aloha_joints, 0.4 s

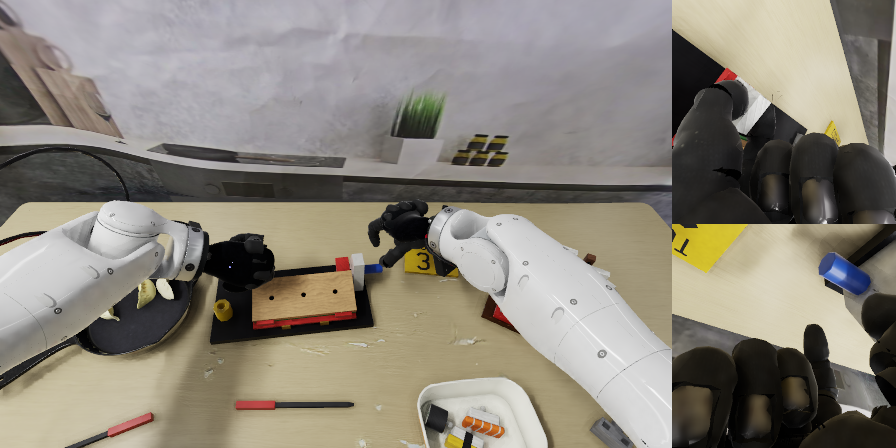R joints -51 -68 49 -55 -54 -20 9, 604 -95 82, -14 44 -89, -98 -19 6, 35, tips -44 -141 186, -26 -182 188, -26 -129 97, -21 -133 86, 2 -125 79. L joints 41 -58 -29 -57 136 -21 50, 578 140 76, 51 6 -86, 12 -99 0, 10, tips -26 138 198, -10 152 189, -20 121 110, -9 124 99, -1 121 84. Camera 163 -12 615, 70 1 -72, 0 -100 -1
[0.717, -1.007, -0.502, -0.993, 2.375, -0.364, 0.870, 0.10, -0.026, 0.138, 0.198, -0.010, 0.152, 0.189, -0.020, 0.121, 0.110, -0.009, 0.124, 0.099, -0.001, 0.121, 0.084, -0.882, -1.190, 0.848, -0.960, -0.951, -0.347, 0.154, 0.37, -0.044, -0.141, 0.186, -0.026, -0.182, 0.188, -0.026, -0.129, 0.097, -0.021, -0.133, 0.086, 0.002, -0.125, 0.079]

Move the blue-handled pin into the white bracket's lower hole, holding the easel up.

[0.680, -1.052, -0.486, -0.895, 2.371, -0.380, 0.927, 0.33, -0.035, 0.131, 0.200, -0.015, 0.161, 0.194, -0.020, 0.121, 0.110, -0.009, 0.124, 0.099, 0.000, 0.121, 0.084, -0.882, -1.189, 0.850, -0.956, -0.950, -0.344, 0.154, 0.41, -0.044, -0.141, 0.186, -0.026, -0.182, 0.188, -0.026, -0.129, 0.097, -0.021, -0.133, 0.086, 0.002, -0.125, 0.079]
